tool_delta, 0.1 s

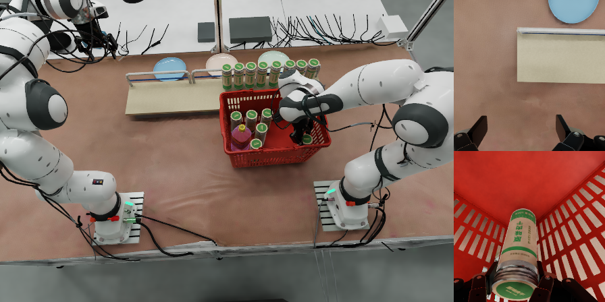R 338 1021 541, 36 86 -36, 70 0 71, 53. L -535 767 811, 0 100 -9, 100 0 8, 89. Camera 1165, -2 90 44, 100 2 0

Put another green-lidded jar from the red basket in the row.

R472499425497502495460 L500500500500500500501
